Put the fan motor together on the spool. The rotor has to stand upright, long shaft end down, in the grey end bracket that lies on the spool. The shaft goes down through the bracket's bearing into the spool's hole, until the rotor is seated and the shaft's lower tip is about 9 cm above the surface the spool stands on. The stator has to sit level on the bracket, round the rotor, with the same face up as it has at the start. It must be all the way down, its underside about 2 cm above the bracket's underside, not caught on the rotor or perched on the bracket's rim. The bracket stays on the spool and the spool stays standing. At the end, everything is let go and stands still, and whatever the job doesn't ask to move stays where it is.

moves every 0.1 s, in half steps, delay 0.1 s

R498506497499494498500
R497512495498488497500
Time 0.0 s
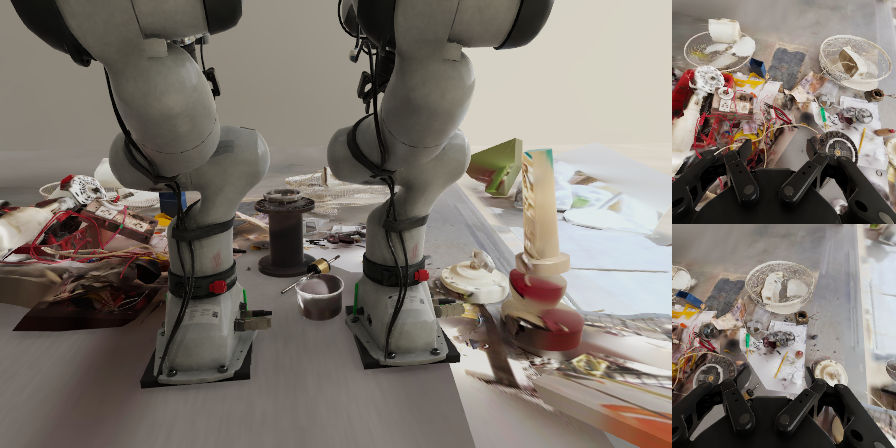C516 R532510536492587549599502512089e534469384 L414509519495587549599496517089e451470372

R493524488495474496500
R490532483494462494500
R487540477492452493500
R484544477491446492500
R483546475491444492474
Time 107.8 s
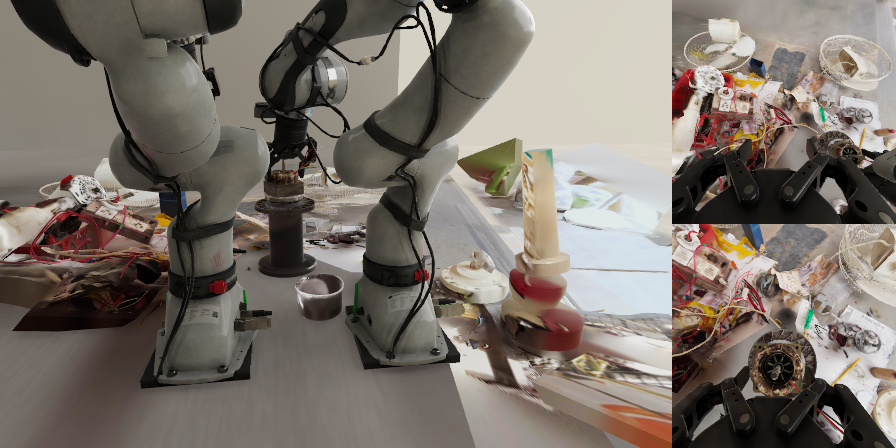C516 R469549519482594530585499553089e550453409 L414509519495587549599496517089e451470372

R516390479
R517382481
R516388484
R517398486
R516420491
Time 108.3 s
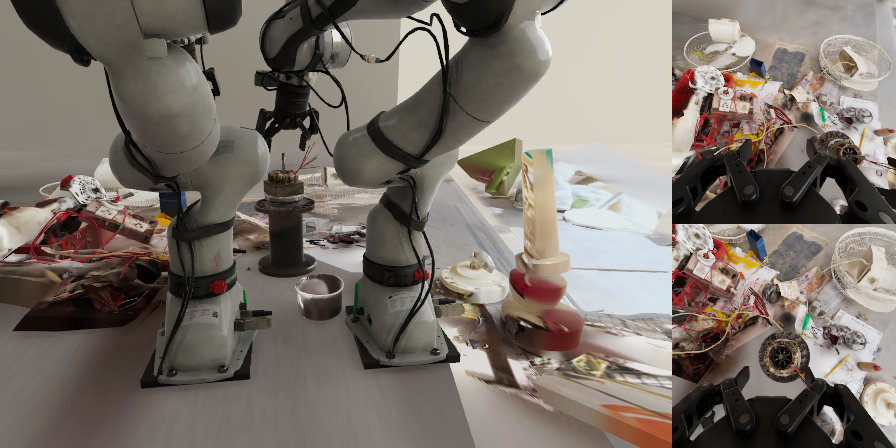C516 R470530515481593530585500552089e556460400 L414509519495587549599496517089e451470372

R516438496
R514462501
R514478504
R515490505
R515494505
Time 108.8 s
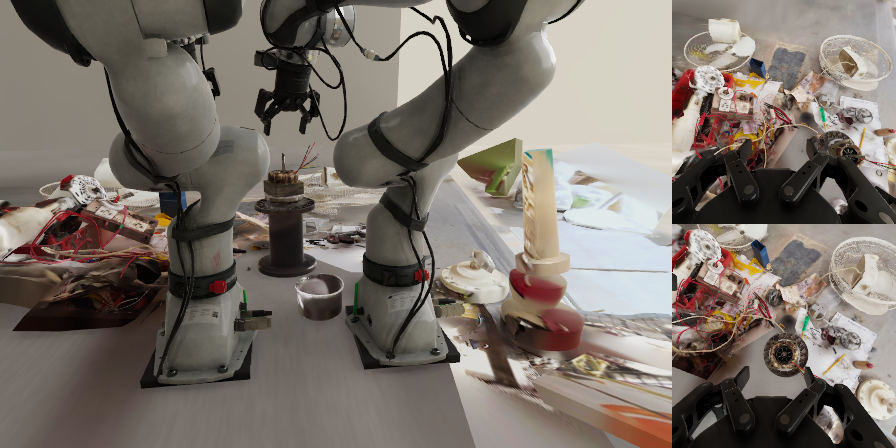C516 R470522513480593531585501553089e558463398 L414509519495587549599496517089e451470372

R515494505
R515492505
R513492506
R509494504
R504496500
hold
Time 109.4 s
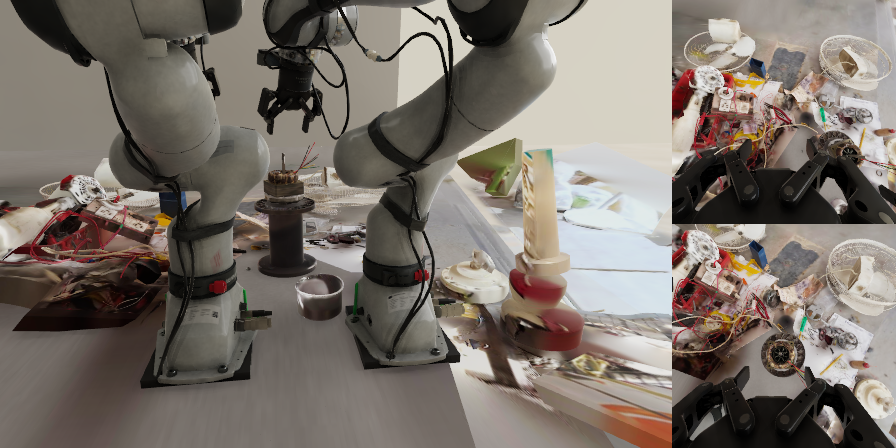C516 R472521514481593532585500552089e558463398 L414509519495587549599496517089e451470372

hold
R496502498
R496504498
R497504499
hold
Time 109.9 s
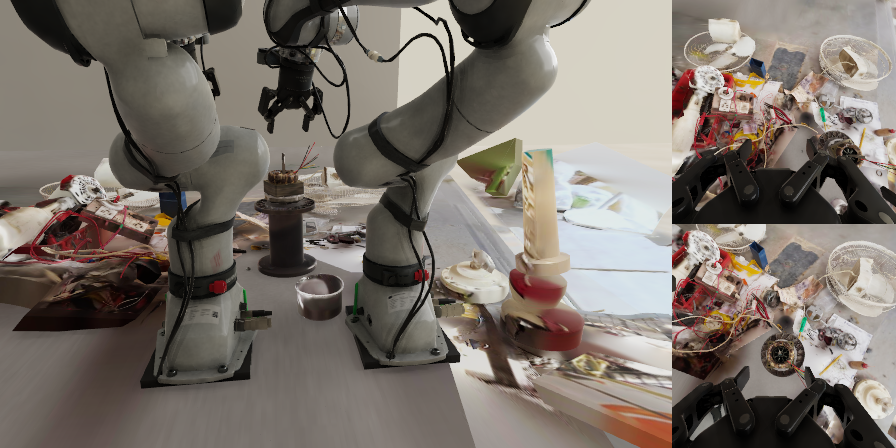C516 R472520514481593532585500553089e559464397 L414509519495587549599496517089e451470372

hold
hold
hold
hold
hold
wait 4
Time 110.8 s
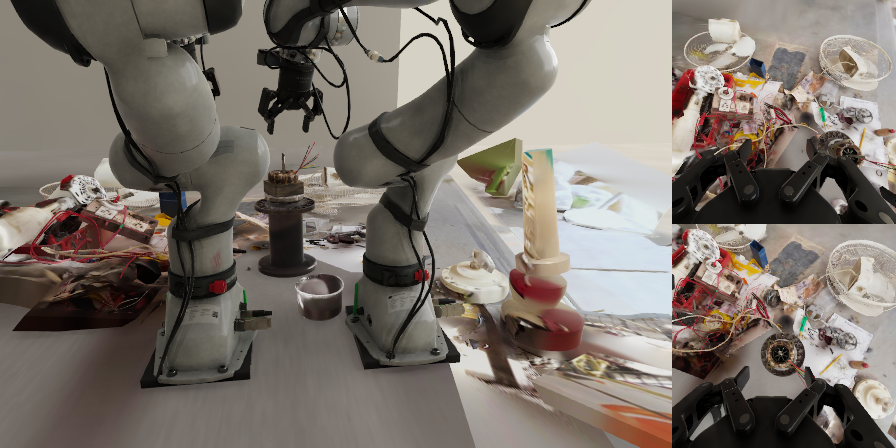C516 R472521514481593532585500553089e559464397 L414509519495587549599496517089e451470372

hold
hold
hold
hold
hold
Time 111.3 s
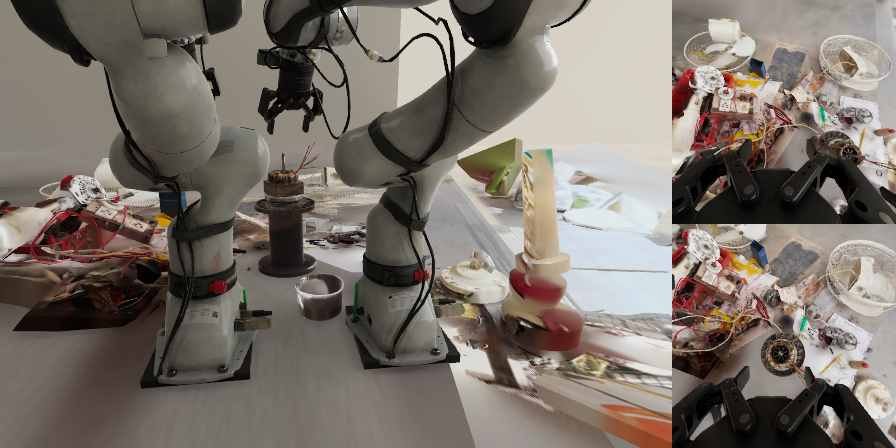C516 R472521514481593532585500553089e559464397 L414509519495587549599496517089e451470372

hold
hold
hold
hold
hold
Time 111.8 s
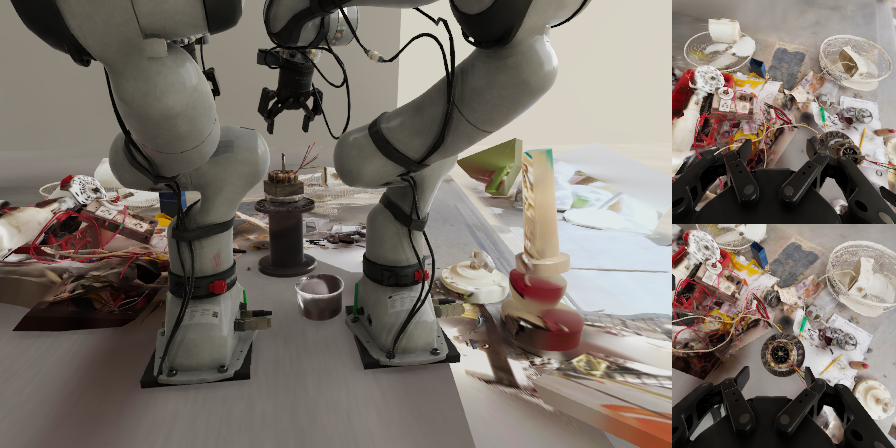C516 R472521514480593532585500553089e559464397 L414509519495587549599496517089e451470372

done
